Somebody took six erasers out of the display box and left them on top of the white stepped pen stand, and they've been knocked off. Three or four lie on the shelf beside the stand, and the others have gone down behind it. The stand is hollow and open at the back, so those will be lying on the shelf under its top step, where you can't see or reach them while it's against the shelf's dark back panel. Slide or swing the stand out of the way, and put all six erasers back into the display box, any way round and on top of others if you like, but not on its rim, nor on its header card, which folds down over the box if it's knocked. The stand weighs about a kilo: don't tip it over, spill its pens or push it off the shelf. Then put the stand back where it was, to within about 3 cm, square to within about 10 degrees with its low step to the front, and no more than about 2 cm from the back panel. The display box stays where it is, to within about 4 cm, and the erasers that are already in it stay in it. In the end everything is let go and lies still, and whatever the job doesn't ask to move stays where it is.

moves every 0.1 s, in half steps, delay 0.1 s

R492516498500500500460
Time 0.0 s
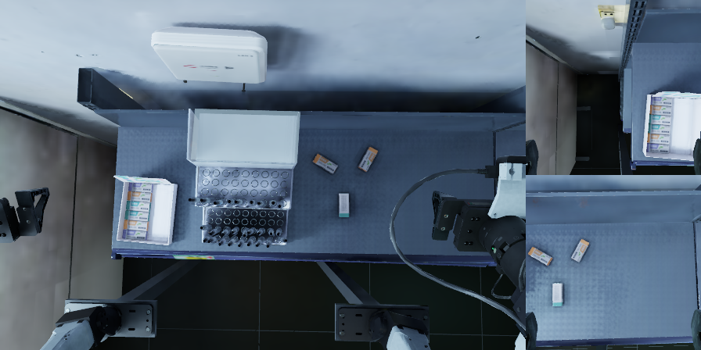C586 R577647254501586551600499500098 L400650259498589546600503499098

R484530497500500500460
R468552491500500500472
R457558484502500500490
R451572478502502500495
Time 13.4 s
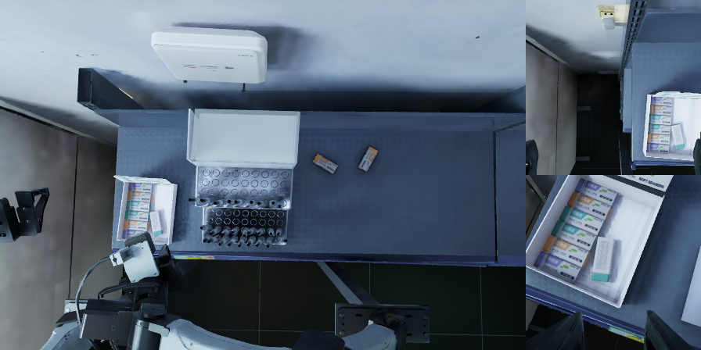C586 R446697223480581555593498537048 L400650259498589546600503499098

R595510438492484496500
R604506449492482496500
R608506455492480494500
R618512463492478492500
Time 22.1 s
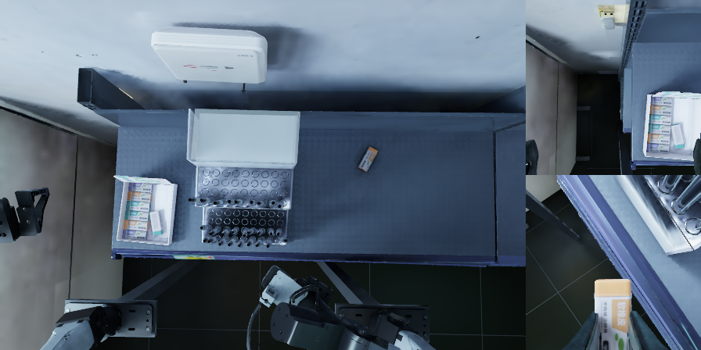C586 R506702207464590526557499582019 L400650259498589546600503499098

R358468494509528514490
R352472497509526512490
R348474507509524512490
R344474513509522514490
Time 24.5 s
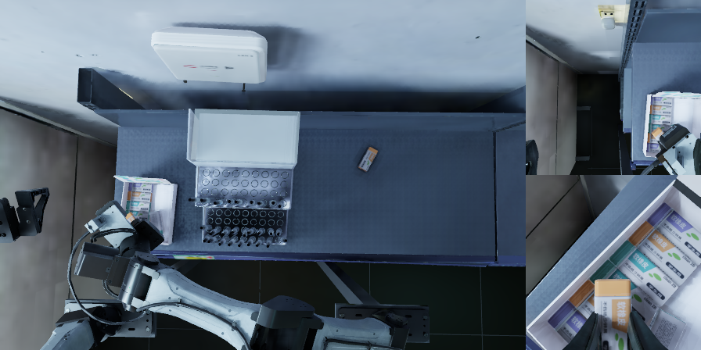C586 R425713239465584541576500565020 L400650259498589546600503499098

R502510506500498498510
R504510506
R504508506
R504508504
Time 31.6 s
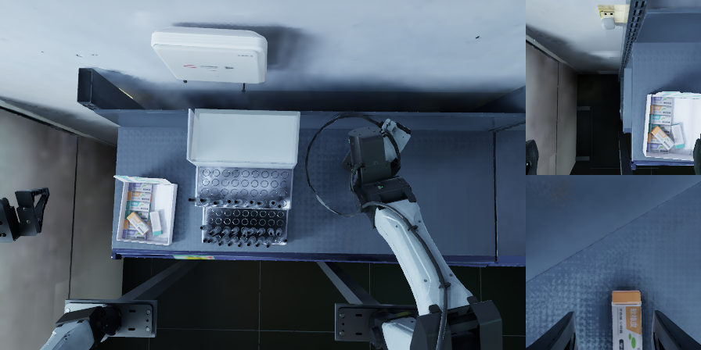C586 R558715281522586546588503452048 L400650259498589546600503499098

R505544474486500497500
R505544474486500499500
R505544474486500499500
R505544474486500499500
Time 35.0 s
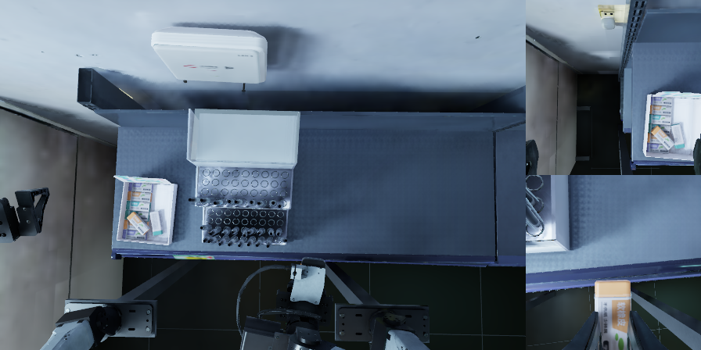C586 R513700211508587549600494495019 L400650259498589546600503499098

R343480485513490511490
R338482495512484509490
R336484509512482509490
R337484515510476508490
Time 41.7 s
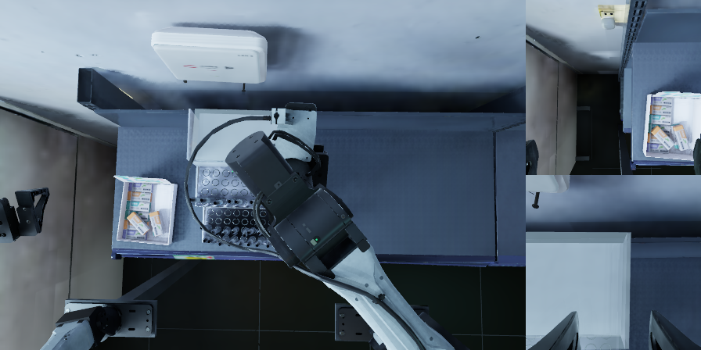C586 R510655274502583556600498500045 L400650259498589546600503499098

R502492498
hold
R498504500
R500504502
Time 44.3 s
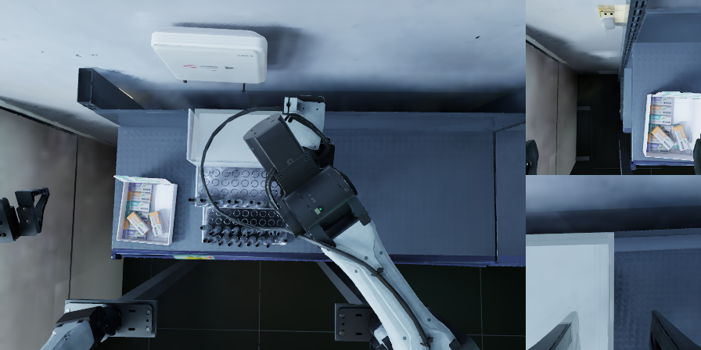C586 R513666278503588548600499497045 L400650259498589546600503499098

R498496502
R498494502
R498494500
R498496500
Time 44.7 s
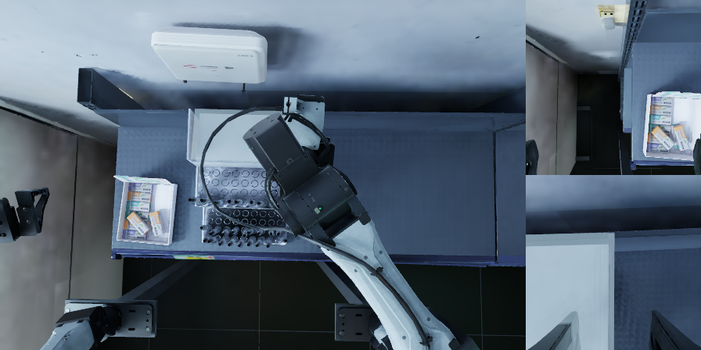C586 R513666278502587548600499497045 L400650259498589546600503499098

hold
hold
R502500500502500500460
R502500500502500500460
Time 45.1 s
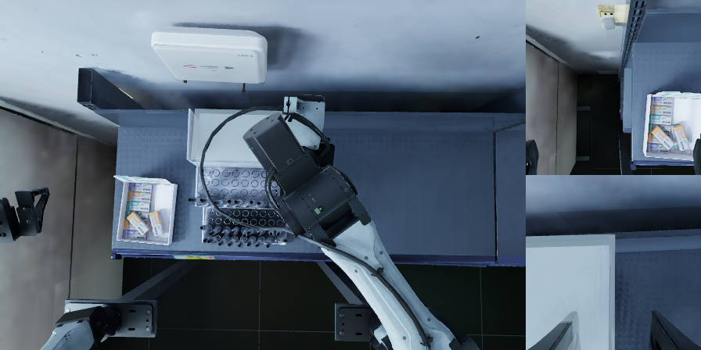C586 R513665278502587549600499497023 L400650259498589546600503499098

R502500500500500500477
hold
hold
hold
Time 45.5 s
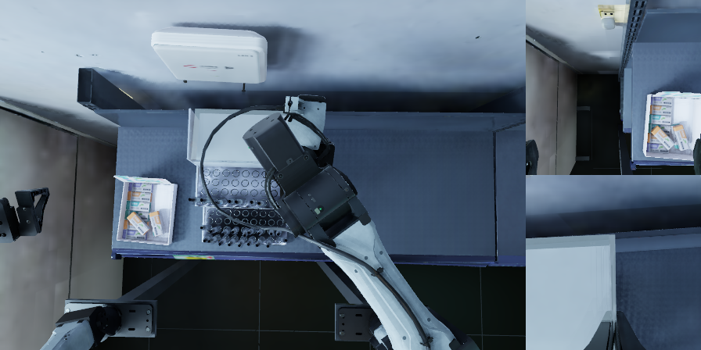C586 R513665278502587549600500495003 L400650259498589546600503499098

hold
R504500498500490498497
R506498498500486498497
R512498495500476496497
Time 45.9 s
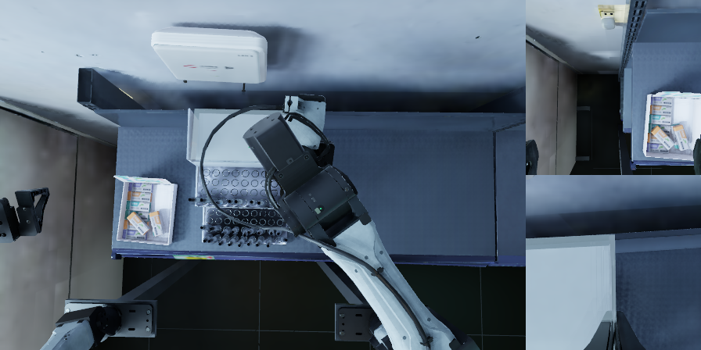C586 R513665278501587549600501497003 L400650259498589546600503499098

R520496493500470496497
R526496491498462496497
R530494489498456496497
R529492487498452496497
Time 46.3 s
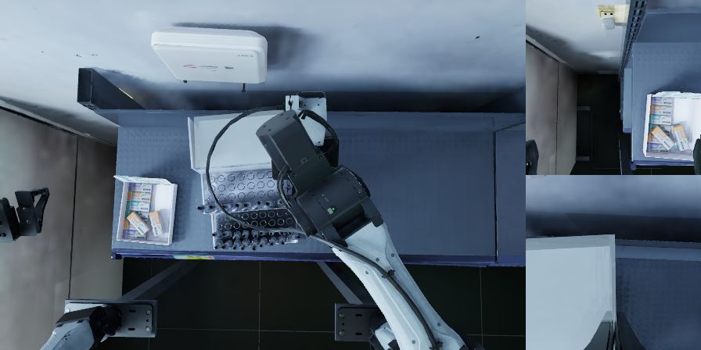C586 R514665279495587550600501509003 L400650259498589546600503499098

R527492485498450496498
R523492485498448498498
R519492483498446498498
R519490483498444498498
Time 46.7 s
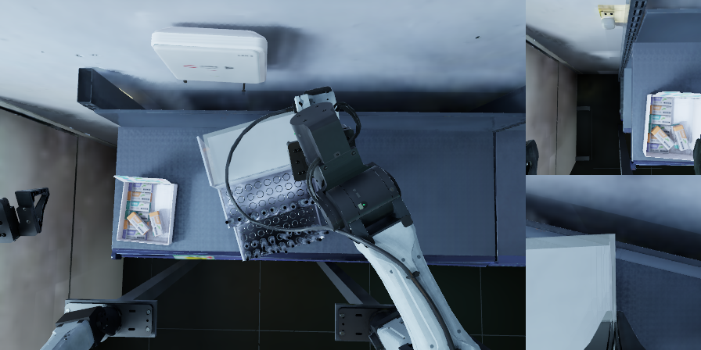C586 R519665280486587547596501528003 L400650259498589546600503499098

R519490485500444498498
R535488486500444500497
R551488486500444500498
R577486487502454502498
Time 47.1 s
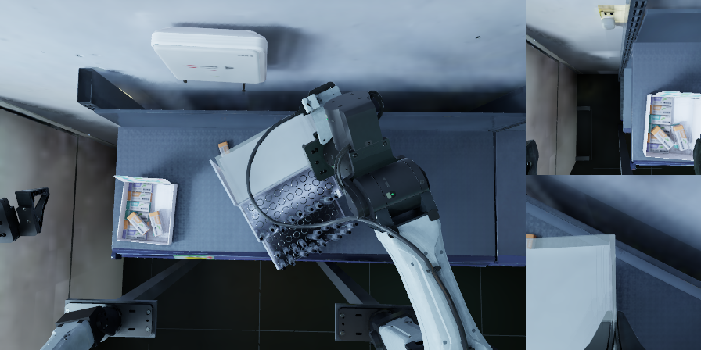C586 R524665281475588541587501550003 L400650259498589546600503499098

R599484484502466502498
R609484483504478504498
R613484481504486504498
R609484479504490504498
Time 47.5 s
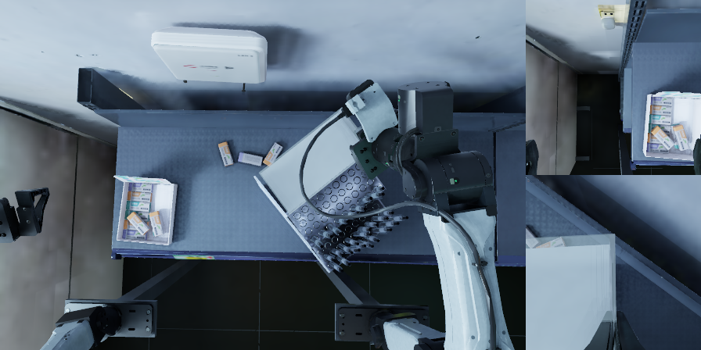C586 R545665281470588537579501561003 L400650259498589546600503499098

R609484479504492504498
R597484480504504504498
R589484480504516504498
R563484481504528504498
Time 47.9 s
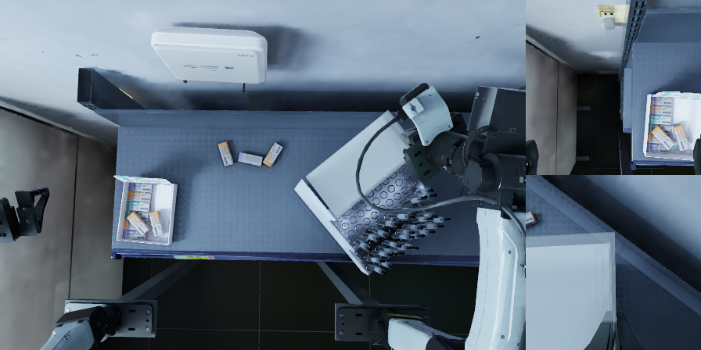C586 R562666280471588537579501561003 L400650259498589546600503499098

R547486480502536504497
R537486480500544504498
R535486484500550504498
R538486488500554506497
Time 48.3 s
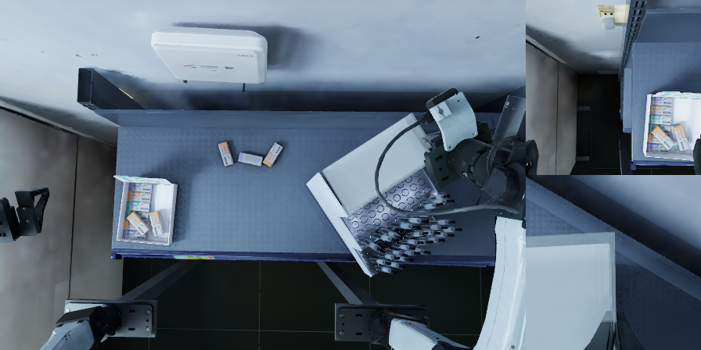C586 R569666278476588541587501550003 L400650259498589546600503499098

R544486492502560504498
R548488494502564504498
R550490496502568504497
R550492496502566504497
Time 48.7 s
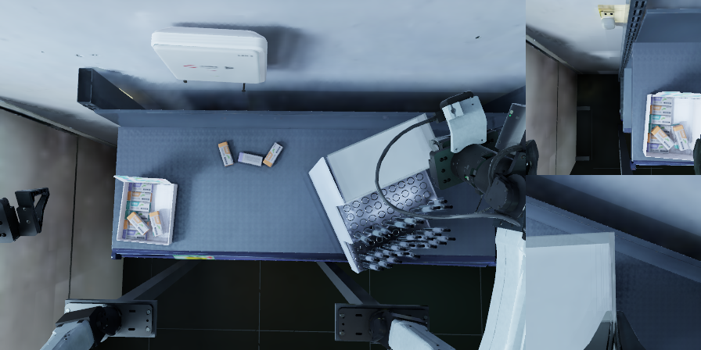C586 R573666277483588544594500535003 L400650259498589546600503499098

R548494498502564506497
R544494496502558506498
R540496496502552504497
R532496497502542504497
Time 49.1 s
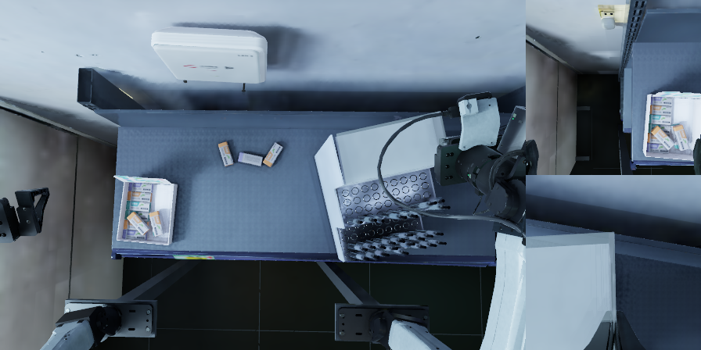C586 R577666278492588547599500516003 L400650259498589546600503499098

R528496497502536504497
R524496497502530502497
R522496495502528502497
R522496495500526502497
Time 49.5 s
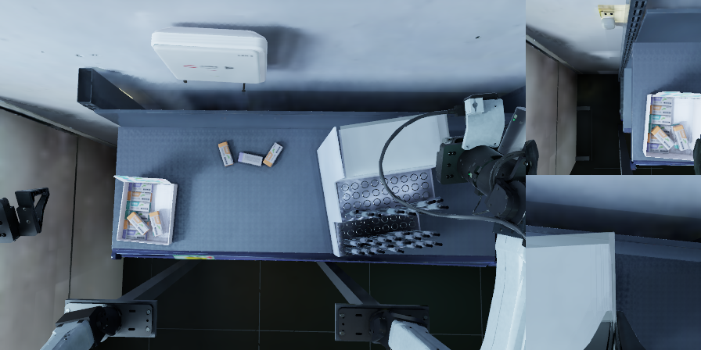C586 R578666278494588548599501512003 L400650259498589546600503499098

R522496497500526502498
R520494497502524502497
R516496497502520502497
R510496498502514502498
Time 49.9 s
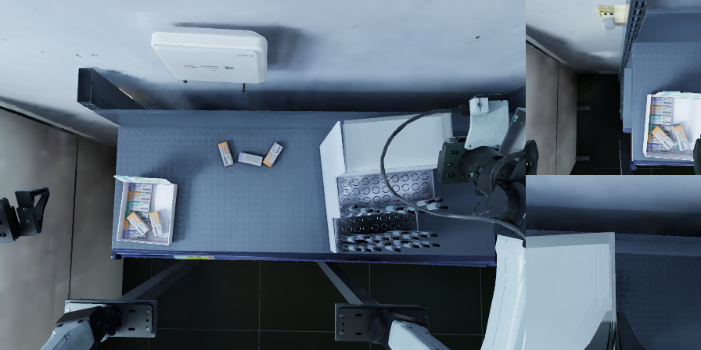C586 R580666277498588548600500504003 L400650259498589546600503499098

R506496500500508502497
R500496500
R498496502
R496496502
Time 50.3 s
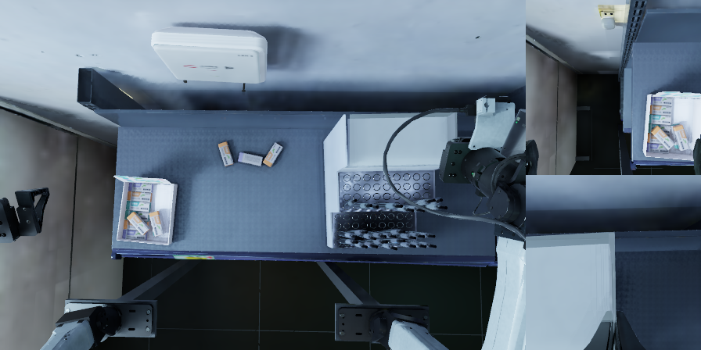C586 R581666277500588548600501500003 L400650259498589546600503499098

R496496502
R496496502
R496496502 L520514505502498500460
R496496502 L540530510502496500460
R496496502 L569554513502490500462
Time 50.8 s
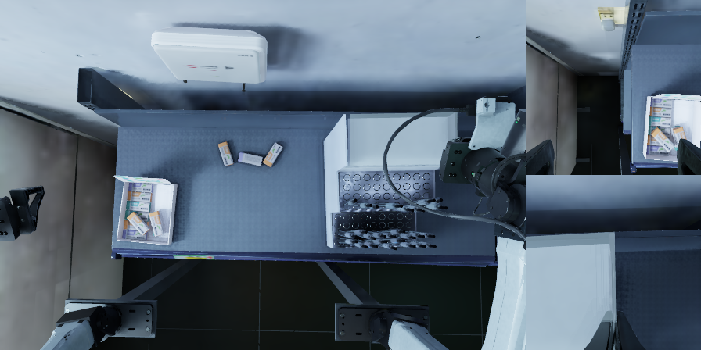C586 R581666277500588548600501500003 L403652260498588547600503498059

R496496502 L585568514504482500481
R498496502 L595578516504476500491
R496496502 L595584516504468500500
R496496502 L595588518506464500500
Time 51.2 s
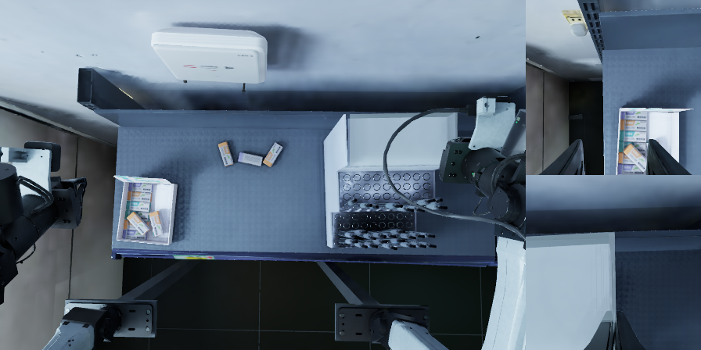C586 R581666277500588548600501500003 L423664265499587550600502498041

R498496502 L593590522506464502500
R498496502 L591596526504462504500
R498496502 L591598526504464504500
R496496502 L593596528508464504500
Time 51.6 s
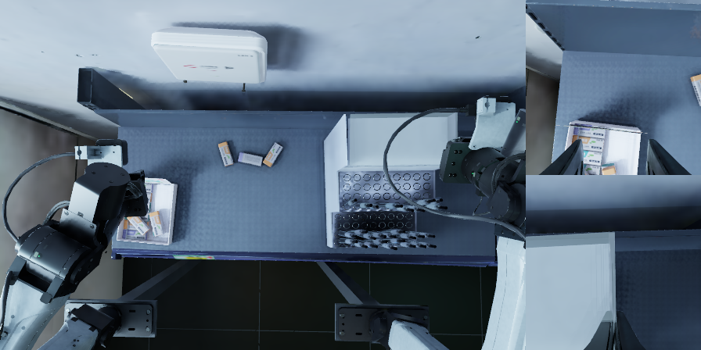C586 R581666277500588548600501499003 L443678269494585552600502507041

R496496502 L593596528508466504500
R498496502 L593596528510466506500
R498496502 L595592530510468506500
R498496502 L602576536516470501500
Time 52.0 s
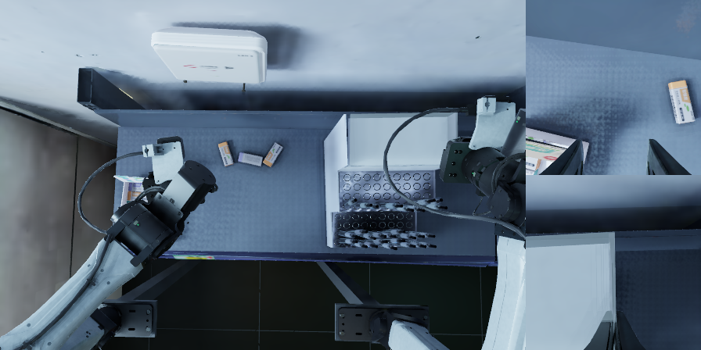C586 R581665277500588547600501499003 L460698272485585550598507518041

R496496502 L606562543520472497500
R496496502 L584552540518476497500
R498496502 L562548537516478499500
L531524529514484499500
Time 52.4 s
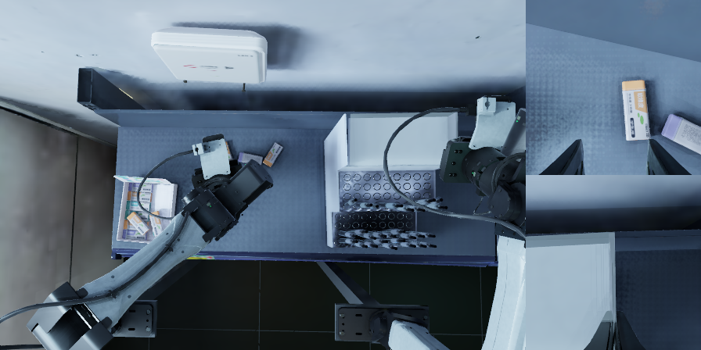C586 R581665277500588547600501499003 L474709276480583552596506526041

L517502521512488497500
L509488514512492499500
L509486514510496500500
L506492510508496500500
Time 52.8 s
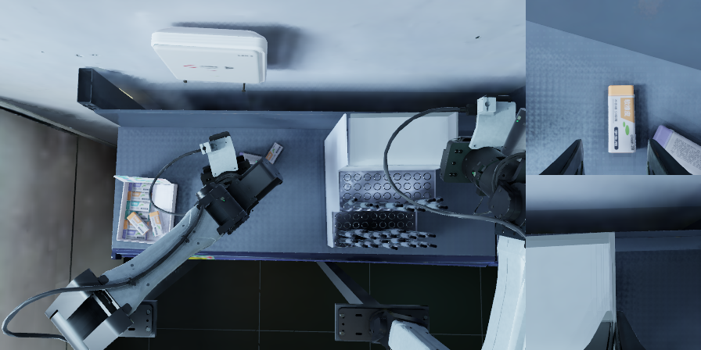C586 R581665277500588548600500500003 L476711278478582553595505531041

L506492510508498500500
L506494508506498500500
L502498504
hold
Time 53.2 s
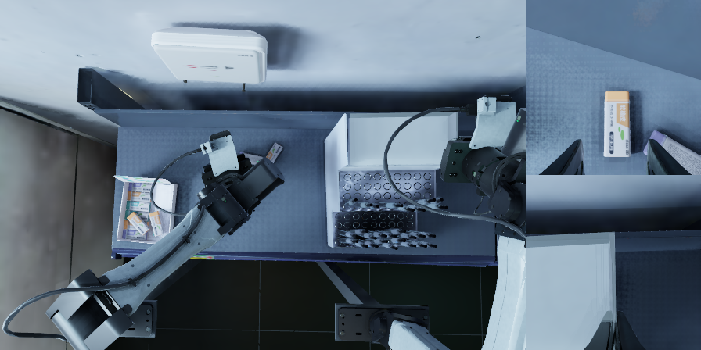C586 R581665277500588548600500500003 L477710279478580556595504532041

hold
hold
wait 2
L502520506
L503540512500502500500
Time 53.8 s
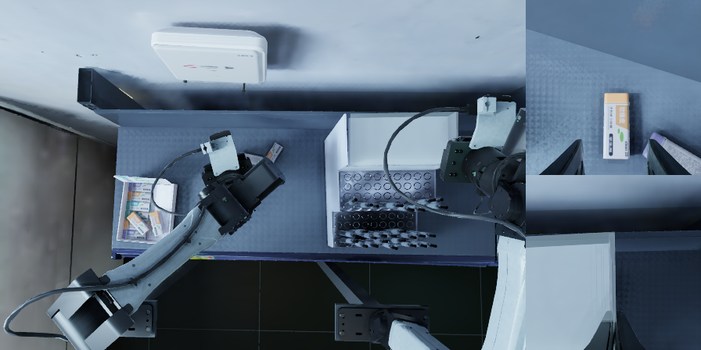C586 R581665277500588548600500500003 L477710280478580556595503532041

L495558514498504502500
L485566515494504506500
L474564505492504510500
L468560503490504510500
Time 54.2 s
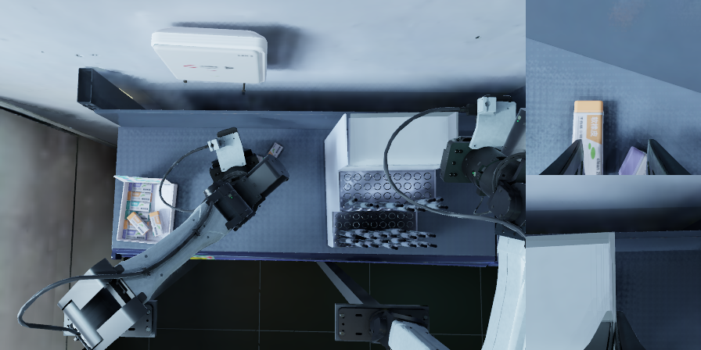C586 R581665277500588548600500500003 L481717284481578559595499531041

L468542497490502508500
L470536493488502509500
L469536489488500509500
L471536489488500509500
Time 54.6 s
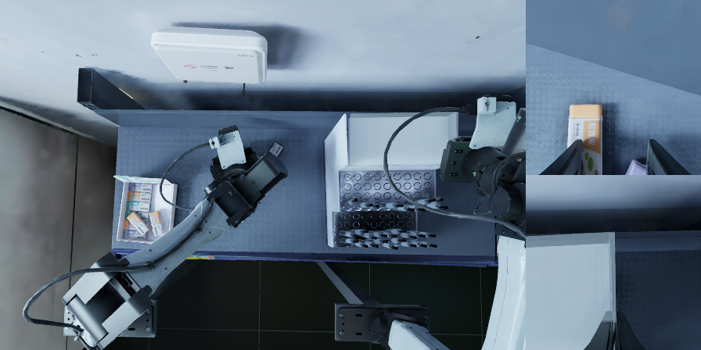C586 R581665277500588548600500500003 L480718285482578560595499530041

L471534489488500509500
L471534489488500509500
L471534489488500507500
L473532489490500506500
L473532489490498506500
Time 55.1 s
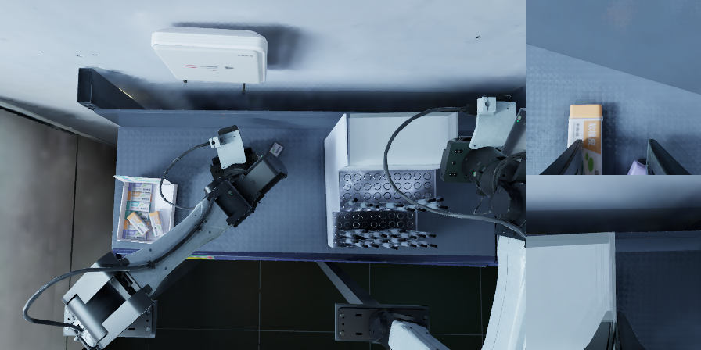C586 R581665277500588548600501500003 L480718285482577560596500529041

L473532489488498505500
L475532489488498505500
L473514487488498505500
L471494485488498505500
L473490485490498502500
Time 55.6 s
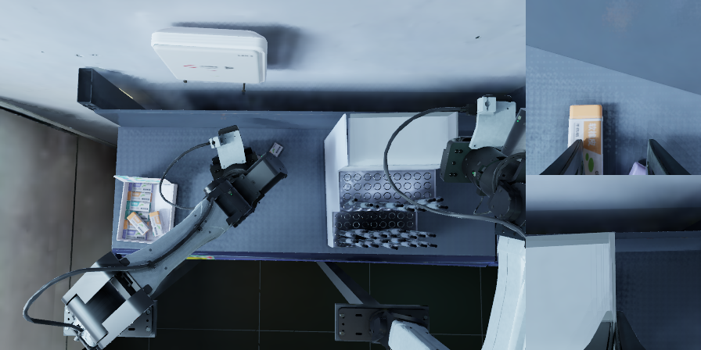C586 R581665277500588548600501500003 L480718285481577560596501529040

L477488485492498500500
L487488489
L489488488
L490488490
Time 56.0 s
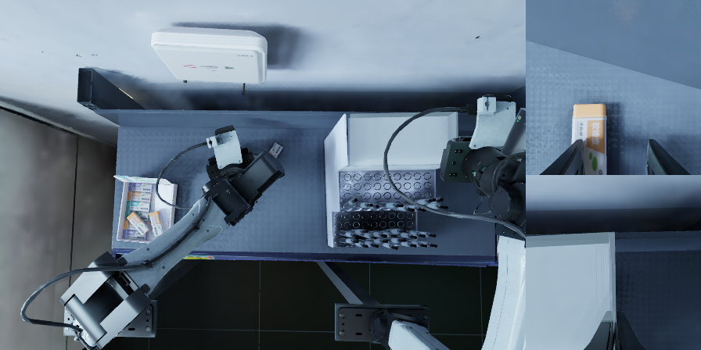C586 R581665277500588548600501500003 L478718284479578559595504530040

L490488490
L496488494
L502490496
L504490500
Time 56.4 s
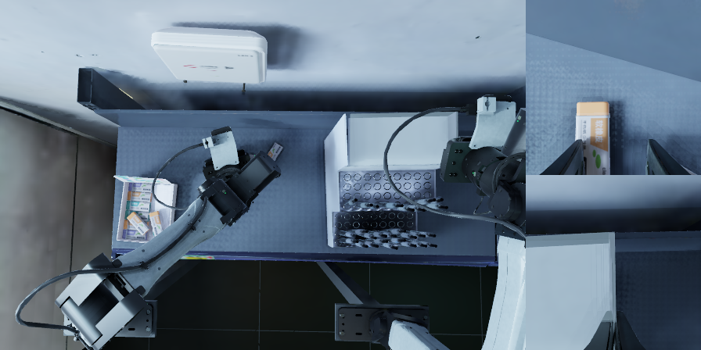C586 R581665277500588548600501500003 L476718283479580556595505530040

L504490502
L504490502
L504490502
L504490502
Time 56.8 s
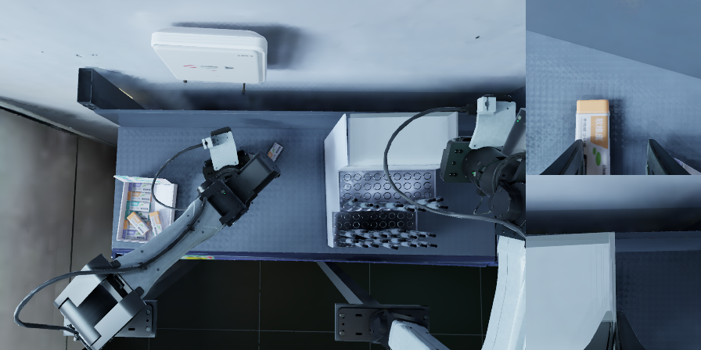C586 R581665277500588548600501500003 L476718282479581556595504530040

L502492504
L502494504
L502494504
L502494502
L502494502
L502496504
L500496504
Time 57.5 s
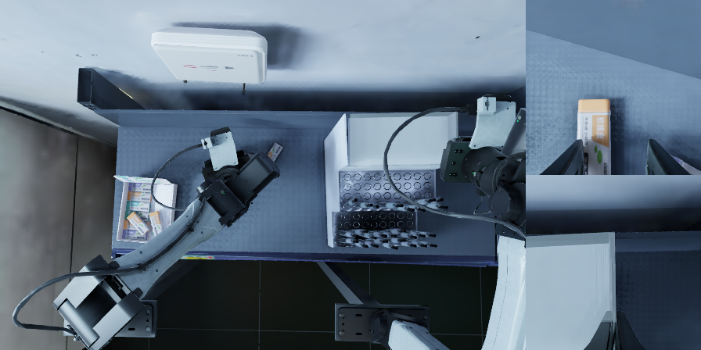C586 R581665277500588548600501500003 L476718282479580556595504530040

hold
hold
hold
L492498498500500500516
